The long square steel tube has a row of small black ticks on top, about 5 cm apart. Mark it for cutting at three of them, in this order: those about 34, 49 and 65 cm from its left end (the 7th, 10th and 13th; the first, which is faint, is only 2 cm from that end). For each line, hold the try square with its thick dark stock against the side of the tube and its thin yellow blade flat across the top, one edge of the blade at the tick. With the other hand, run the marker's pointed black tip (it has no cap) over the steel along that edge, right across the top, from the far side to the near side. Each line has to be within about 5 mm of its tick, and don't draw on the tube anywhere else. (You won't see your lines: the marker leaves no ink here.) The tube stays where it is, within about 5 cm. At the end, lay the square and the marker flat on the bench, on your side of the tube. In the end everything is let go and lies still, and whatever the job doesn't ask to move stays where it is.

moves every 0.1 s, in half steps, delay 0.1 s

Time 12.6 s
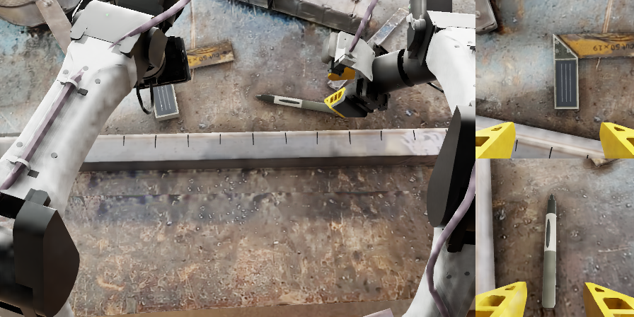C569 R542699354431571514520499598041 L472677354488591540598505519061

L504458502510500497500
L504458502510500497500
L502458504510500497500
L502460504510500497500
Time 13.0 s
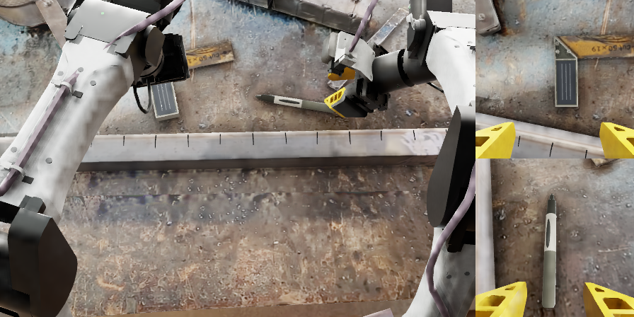C569 R542699354431571514520499598041 L471677353488591540598505519061

L502462502510500497500
L502470502508500498500
L500480500
L500494500
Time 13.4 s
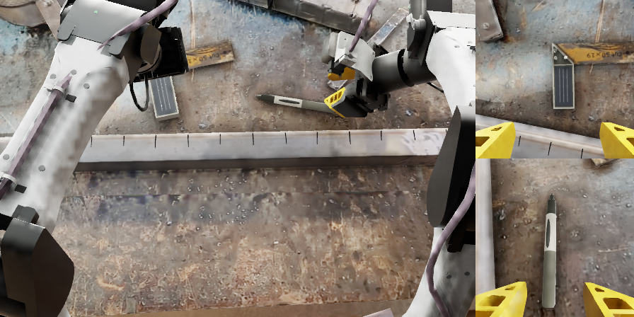C569 R542699354431571514520499598041 L472672354489589544598502520061

hold
hold
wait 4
L501532510
L503560520
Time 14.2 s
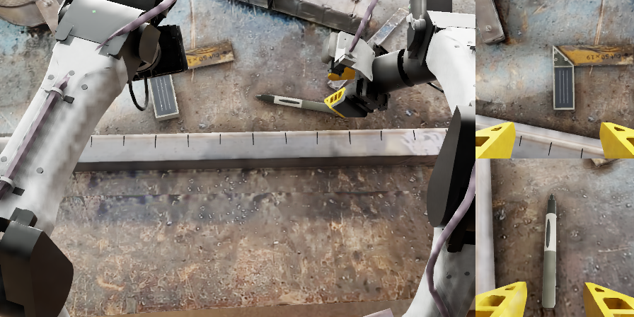C569 R542699354431571514520499598041 L472671355489589545598502520061

L507616528
L505670524488500503500
L501676512482500505500
L498658498480500505500
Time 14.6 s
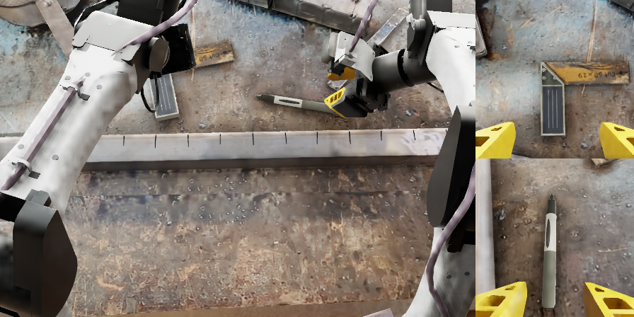C569 R542699354431571514520499598041 L474689362490587548598500520061

L498598492486500503500
L497558490490500501500
L497544490490500501500
L497544488490500501500
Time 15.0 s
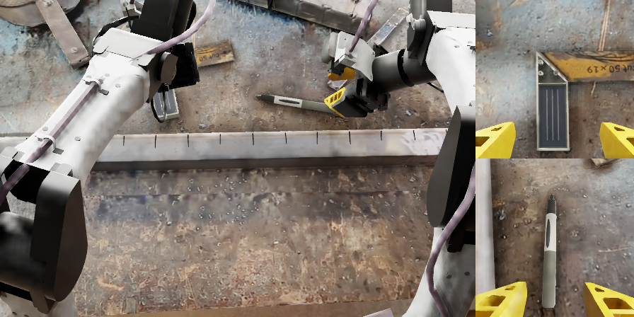C569 R542699354431571514520499598041 L474693362490587548598501520061

L497544488490500501500
L497544488490500501500
L497538490490500501500
L498526494494500502500
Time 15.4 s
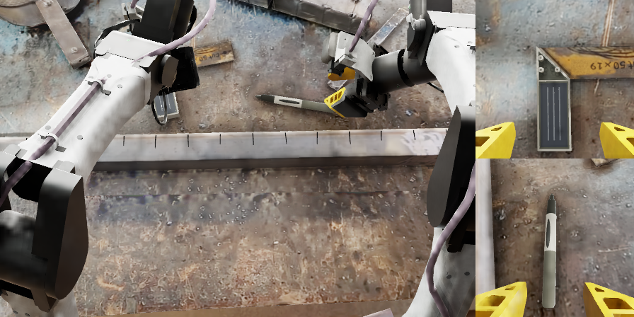C569 R542699354431571514520499598041 L473697361489589545598502520061

L500512498
hold
hold
hold
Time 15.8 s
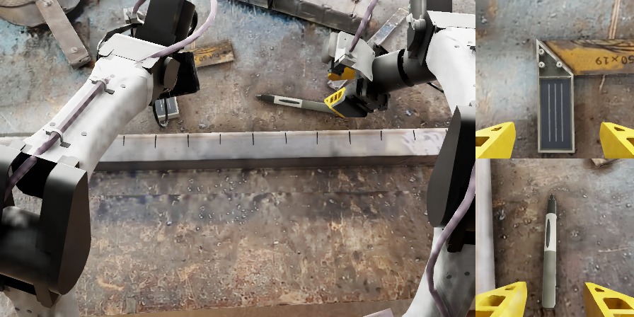C569 R542699354431571514520499598041 L473698361488589544598503520061

hold
L500470496
L498440494
L497384484
L501326488512500495500
L503318490520500493500
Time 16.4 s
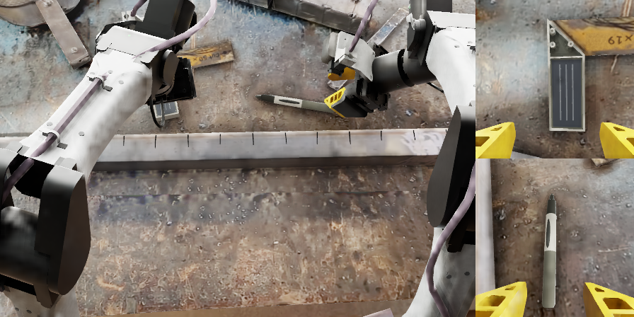C569 R542699354431571514520499598041 L471693354485593533598509519061

L502332494524500491500
L504388496518502493500
L504432500514502495500
L504454502510502497500
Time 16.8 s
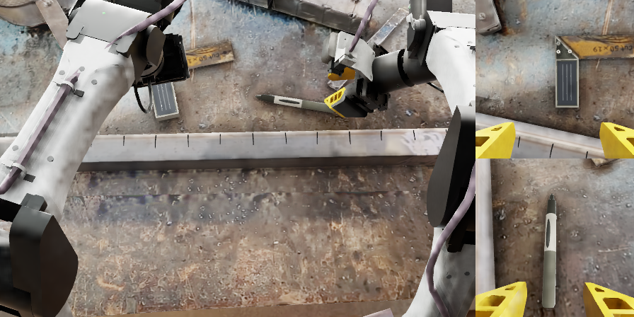C569 R542699354431571514520499598041 L471677353487591539598505520061

L504456500510502497500
L504456502510502497500
L504456502510502497500
L504458502510502497500
L504464502510500497500
L502480500
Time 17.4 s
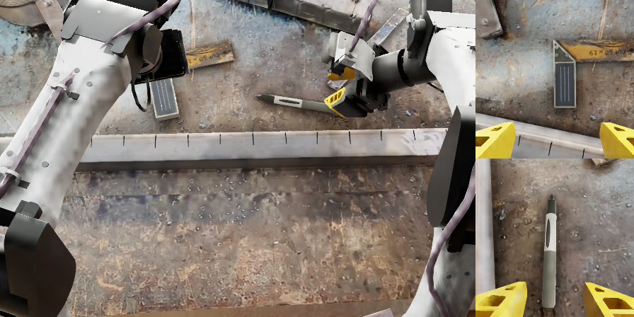C569 R542699354431571514520499598041 L472672354489590543598503520061

L502494500
L500504502
L500504502
L500504502
L500504502
L500504502
L500504500
L500504500
L500504500
L500504500
L500504500
hold
L500504500
L500504500
L500504500
L500504500
L501532510
L503562522
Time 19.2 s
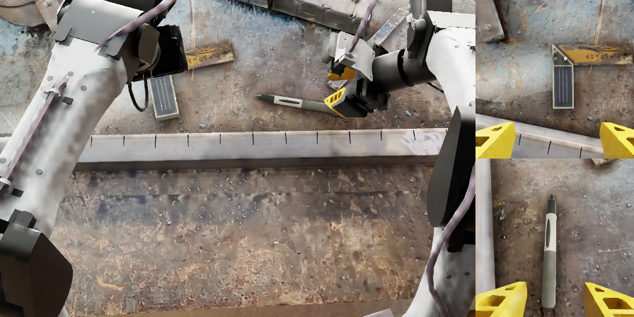C569 R542699354431571514520499598041 L472671355490588546598501520061

L503620526494500504500
L503670522486500505500
L500666508482500507500
L494636496484500505500
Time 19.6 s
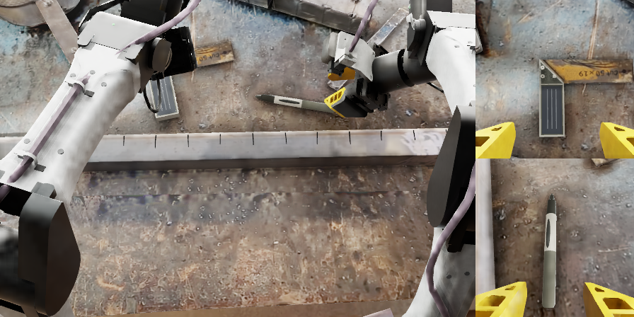C569 R542699354431571514520499598041 L474689362490588547598500520061

L492576492490500503500
L493540490492500504500
L493528488492500502500
L493526488494500502500
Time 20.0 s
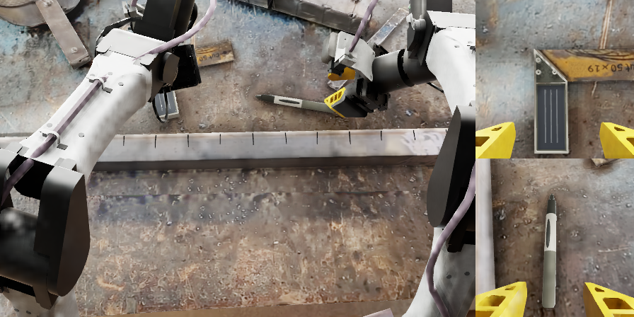C569 R542699354431571514520499598041 L474695362490588546598501520061

L493526488494500502500
L493528488492500504500
L493522490494500502500
L494516494
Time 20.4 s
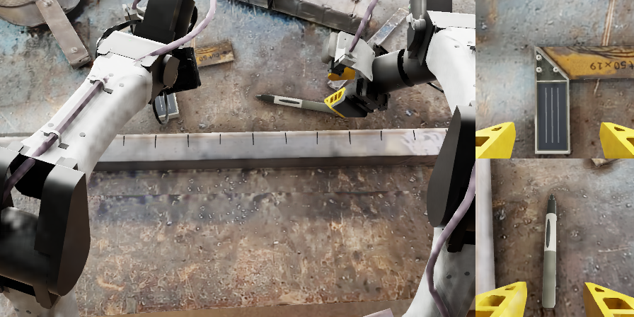C569 R542699354431571514520499598041 L474697361489589545598502520061

L496510494
L500504498
hold
hold
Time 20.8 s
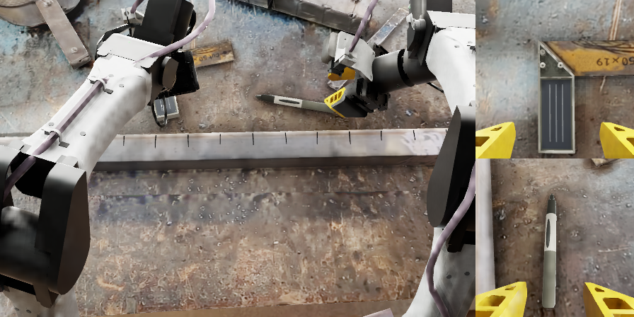C569 R542699354431571514520499598041 L473699361489589544598502521061

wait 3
L500500498
hold
L498500496
L498496498
L498494500
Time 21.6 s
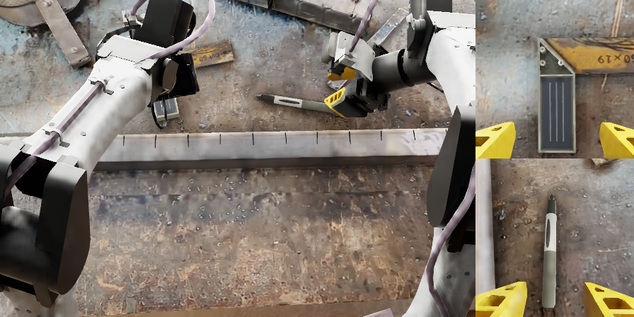C569 R542699354431571514520499598041 L473700360489590543598502520061

L500492502
L500492502
L498492502
L500492502
L500492502
L500492502
L500492502
L500492502
L500494502
L500492502
L500494500
L500494502
L500494502
L500494500
L500494500
L502494500
L502496500
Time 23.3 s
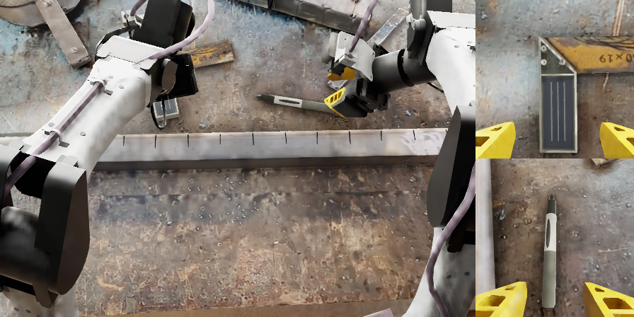C569 R542699354431571514520499598041 L473699360489589543598502520061

L500498500
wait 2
L500468498
L500438494
L499386486
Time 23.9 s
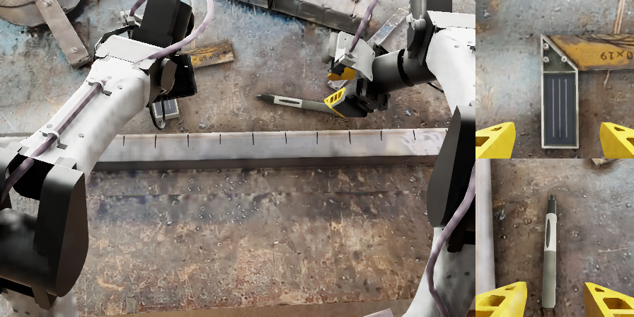C569 R542699354431571514520499598041 L472698357488591540598504520061

L499342484508500498500
L499350484512500497500
L501382488512500497500
L502442492
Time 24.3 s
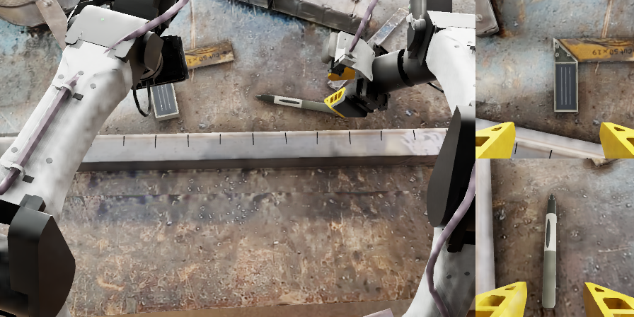C569 R542699354431571514520499598041 L471674353489589543598502520061

L504482500
L504498504
L504498506
L504498506
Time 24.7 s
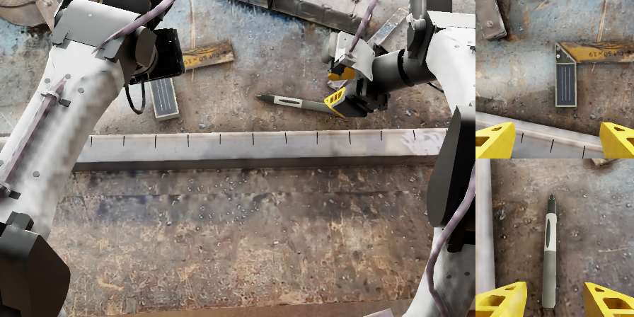C569 R542699354431571514520499598041 L471672353489589543598502520061

L504498506
L502502506
L502506504
L500510502
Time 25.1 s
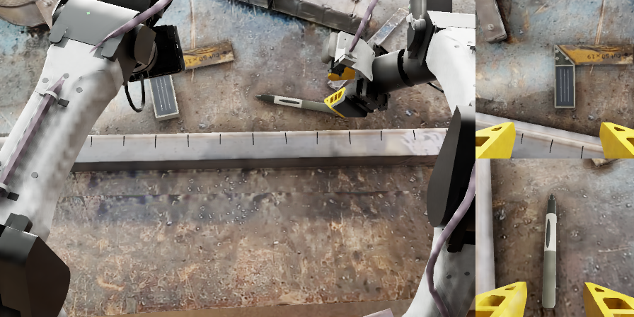C569 R542699354431571514520499598041 L471670353489589544598502520061

L500510504
L500510502
L500506502
hold
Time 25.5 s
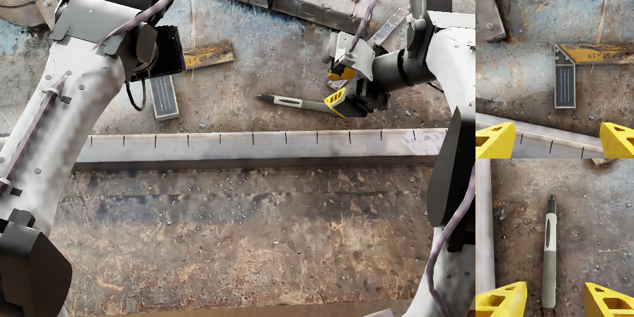C569 R542699354431571514520499598041 L471672354489589543598502520061

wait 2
R492504500 L500516506
R484508499 L501534512
R472514499 L503564520
R460522496 L501594518
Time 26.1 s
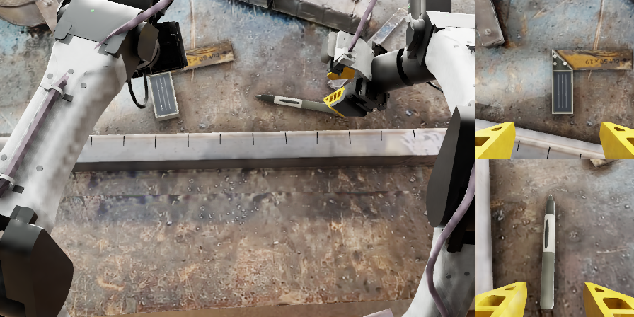C569 R541699355431571515519498598041 L472672357490587547598500521061

R456526494494502500500 L499616514490500503500
R458530492492504500500 L497620510490502503500
R462534492492504500500 L498616508490502503500
R466538492492504500500 L496614506490502503500
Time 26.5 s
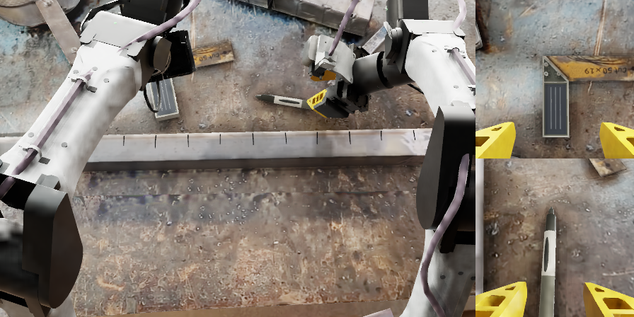C569 R534702356431571515518497598041 L473688362490588547598501521061

R472544491492504500500 L496614504492502502500
R476552491490504499500 L492616498492502502500
R485552487490504497500 L491600489490502503500
R491550487490504497500 L489584483490502503500
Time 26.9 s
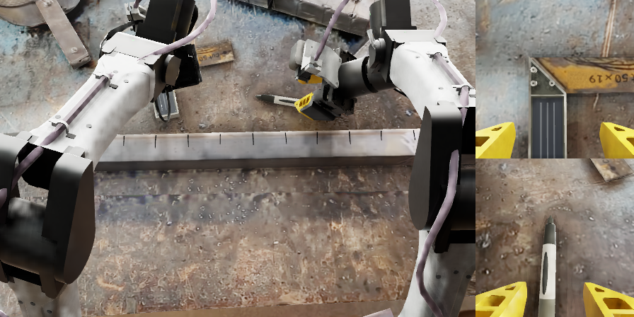C569 R530707356431570516519496598041 L474704365489588547598501521061

R495536488490502497500 L491554483492502502500
R497526490492502500500 L491534483492502502500
R499522490492502500500 L491526483494502502500
R497518490494502500500 L491524485494502502500
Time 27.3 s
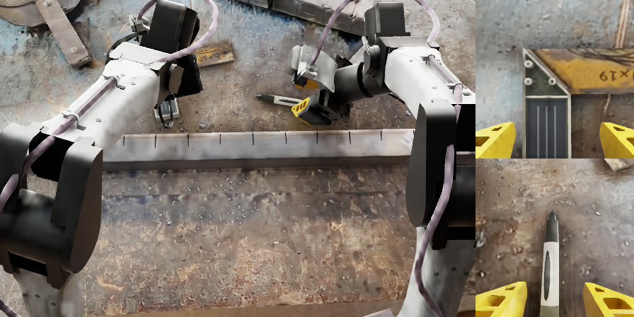C569 R529709356431571516520498598041 L474707365489588546598501521061

R496518492494502498500 L491524483494502502500
R497518490494502498500 L491524483494502502500
R498516492 L493520488494502502500
R498512494 L496512494
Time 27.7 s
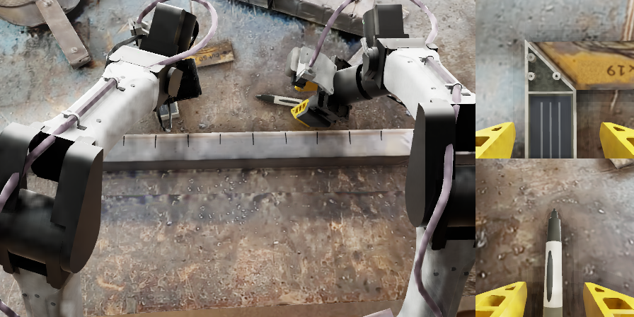C569 R529711354432571515520500598041 L473710364488589544598502521061

R500508498 L498506496
L500504496
hold
hold
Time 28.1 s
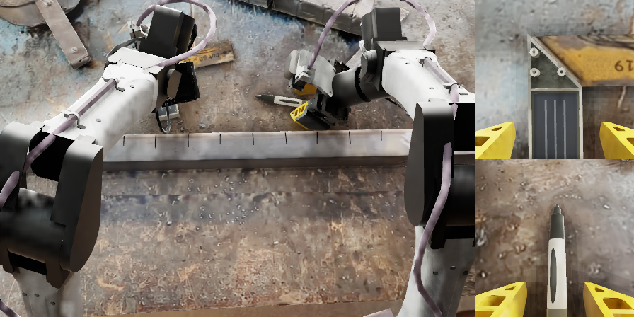C569 R529711354432572514521500598041 L473710363488589544598503520061

hold
R500502502 L500502498
R500504502 L498504498
R500502502500498502460 L498504498500498500460
R500500502500498502460 L498500498500498500460
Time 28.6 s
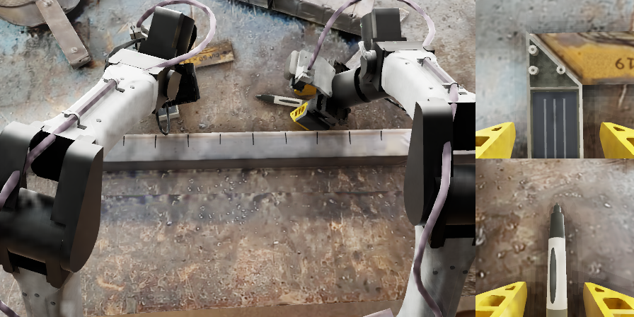C569 R529712354432572514521500598015 L472711363489589543598503520040

R502498502500500500486 L498498500500498500461
R502498502500500500489 L498498500500498500462
R502498502500500500489 L498498500500498500462
R502498502500500500489
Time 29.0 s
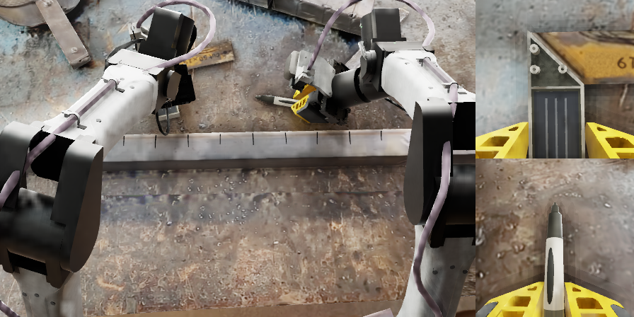C569 R529712354432572514521500598013 L472711363489589543598503520039

R502482502 L500488500
R502466504 L498478500
R502442508 L500462502
R501420516508500500490 L500446504
R501428518512500501490 L501448510506498498490
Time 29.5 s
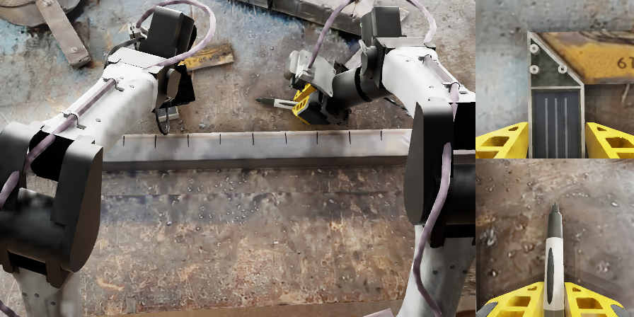C569 R529709353432573510521506598013 L472710361487591539598505520039

R501438520516500501490 L503452514510500497490
R501446516516500501490 L505452516512500497490
R501446516516500501490 L505452516512498497490
R501446516516500501490 L505454516512498497490
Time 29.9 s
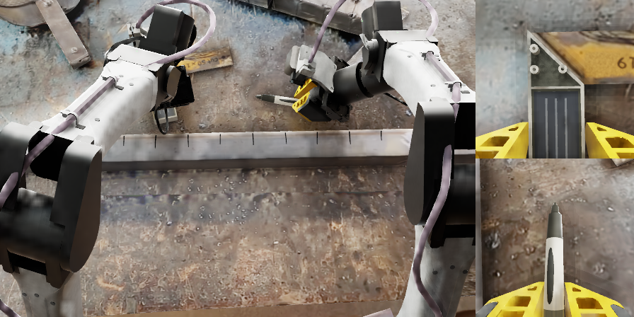C569 R529708353432573510521505598013 L472710361487591539598505520039

R501454514514500501490 L505452516512498497490
R499470510508500500490 L505454516512500497490
R500490502 L505458518510500497490
L503470514508500496490
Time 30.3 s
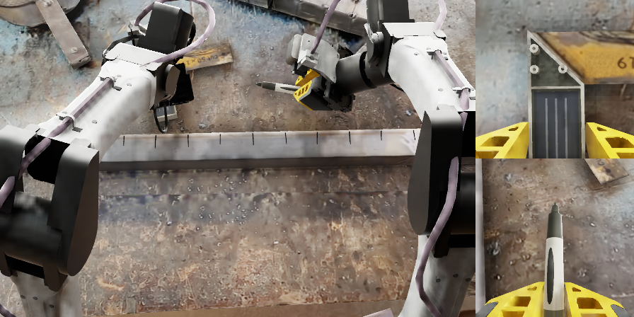C569 R529701355432572515521499598013 L472705362488590543598503520039

R500504498 L502486508
R500504498
R500504498 L500504500
R500504498 L500504500
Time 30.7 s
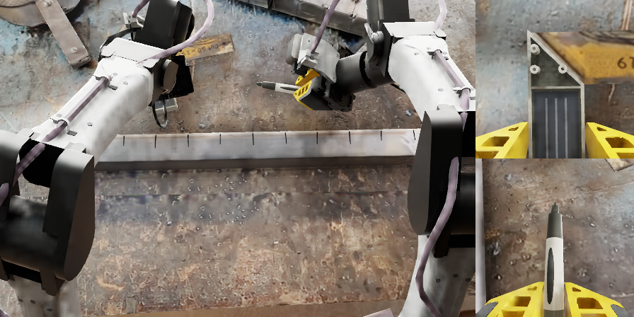C569 R529701355432572515521499598013 L472704363489589543598502520039

R498504498 L500504500
R500504498 L500504500
L500504500
hold
hold
R498504498
R498504498
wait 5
R493476490492506500490 L494480496
R485448479484512499490 L486458495500502502490
R460422462462532498490 L466440490500528502490
R436396455448552495490 L452422493504556500490
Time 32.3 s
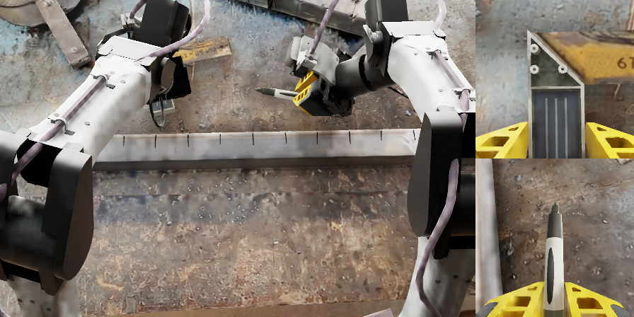C569 R527699350433573508525512596013 L470703362490591541598503519039

R418398454436566495490 L444428489506578500490
R414412455428576492490 L451456475500592504490
R416432460420582492490 L464492464494600506490
R414442461416584490490 L474510459492606506490
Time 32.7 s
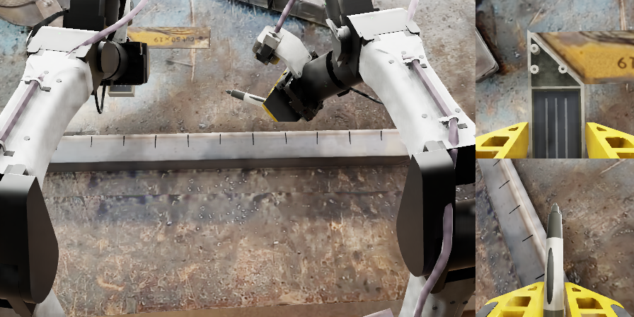C569 R512685339437577499550543575013 L457691362504589546599503486039

R409444469416586490490 L478510461496608504490
R403444475416586490490 L478502467500608502490
R399454481414586489490 L479496477504608500490
R397472485410586489490 L479496489506606496490
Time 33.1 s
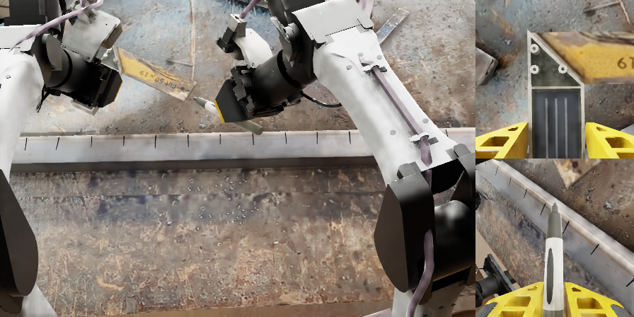C569 R495674333438578489573562530013 L448691355522592534582502443039

R390490488406586491490 L476508491506604496490
R386494488404584491490 L475516489506604494490
R378496492404584491490 L471518486508602494490
R372500493404582493490 L465520488510602493490
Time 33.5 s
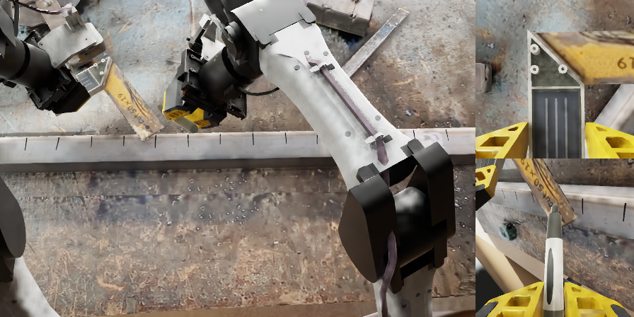C569 R477672331436574480576559474013 L440691352535592517548498412039

R360520493410576493490 L451530481510596493490
R352534494416570494490 L439542477512592493490
R378546492436552493490 L449550475510566493490
R408550493456534492490 L463552478508544492490
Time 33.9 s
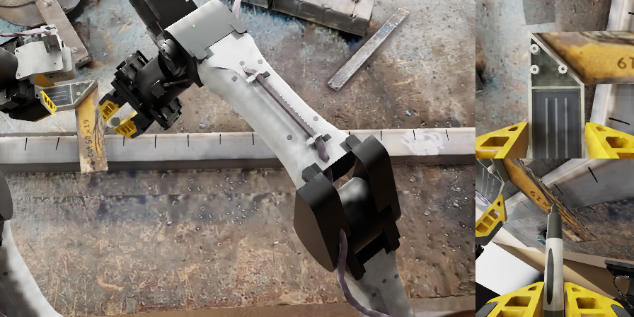C569 R454676329430566475562540433013 L428695348541591505510500401039

R452532501476520493490 L489538483504526492490
R475516511488514497490 L509530484498516492490
R487506513496510500490 L517530485494510492490
R491504514498506500490 L519528483491506489490
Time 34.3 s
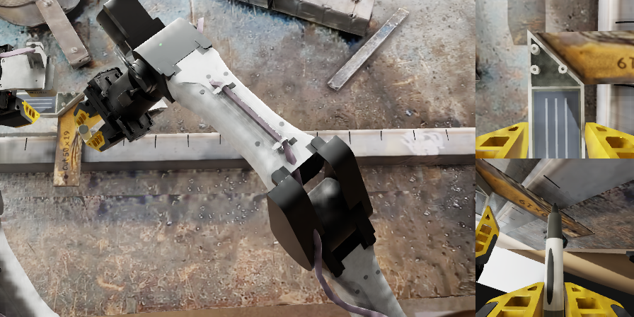C569 R449680328429565473558532425013 L425697348540591505501505400039

R493506510 L519524485491506489490
R493506510 L517524485491504489490
R496510508 L517524487492504492490
R498512506 L515518489492502492490
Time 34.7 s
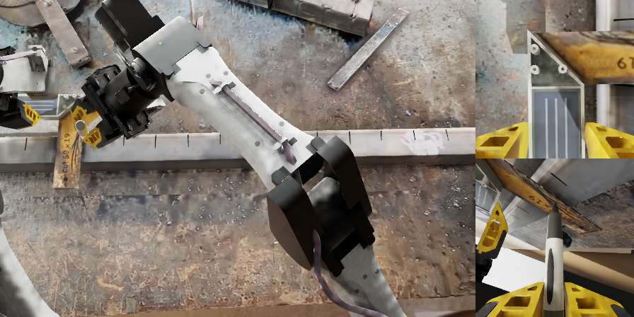C569 R448679329429565473557531424013 L426699347542591503499504400039

R498508504 L510508495496500494490
L506500498
L504498500
hold
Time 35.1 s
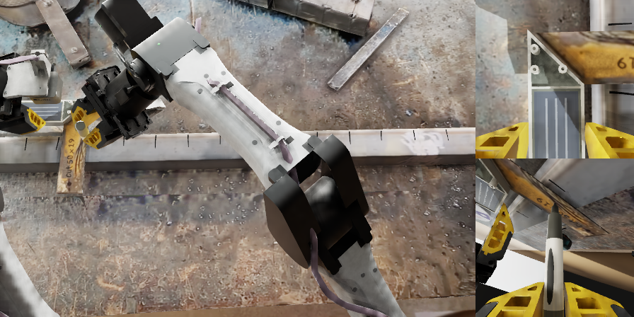C569 R448680329429565473557530424013 L427700346544590502499502400039

hold
hold
R502502506 L502498496
R503504510 L504498492498500502490
R505508512 L503498486
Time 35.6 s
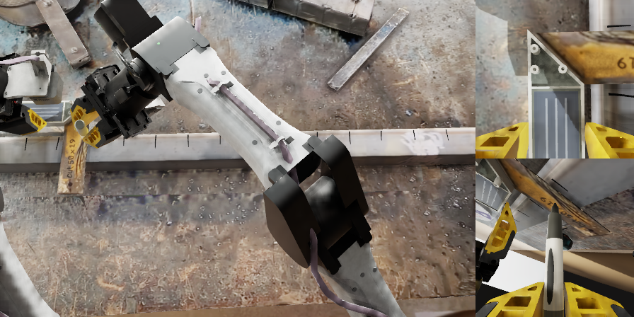C569 R448680330429565474557531424013 L427701345545589501499501400039

R507512510 L501494484
R511512513 L497494482
R513510517 L493492482502502508490
R511510513 L491494483504502508490
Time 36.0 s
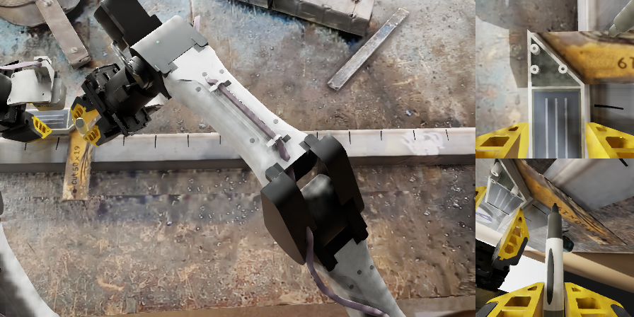C569 R448682331429566474557530423013 L429701342548588499500499400039

R508510506 L489494485503502510490
R506508502 L489494489503502510490
R506506500 L486494493503502510490
R506506500 L486496495503502510490
